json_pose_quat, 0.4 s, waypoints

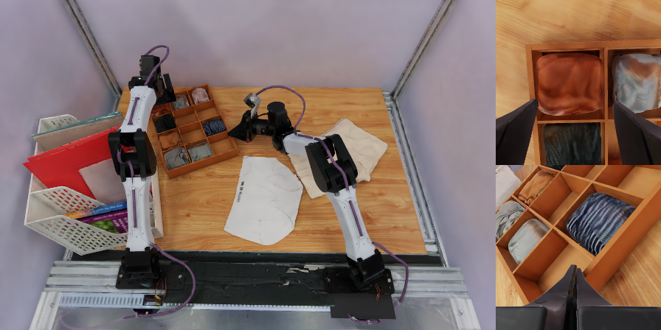R 492 88 66, 25 95 -17, 84 -30 -46, 0. L 617 364 88, 61 24 -75, 34 -94 -2, 71. Camera -173 6 958, 51 2 -86, 2 -100 -1
{"right": {"position": [0.492, 0.088, 0.066], "rotation": [0.504, -0.699, -0.308, -0.403], "gripper": 0.000}, "left": {"position": [0.617, 0.364, 0.088], "rotation": [0.071, -0.923, -0.159, -0.343], "gripper": 0.071}}

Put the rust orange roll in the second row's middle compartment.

{"right": {"position": [0.490, 0.087, 0.051], "rotation": [0.492, -0.715, -0.302, -0.393]}, "left": {"position": [0.630, 0.377, 0.086], "rotation": [0.068, -0.911, -0.176, -0.367]}}
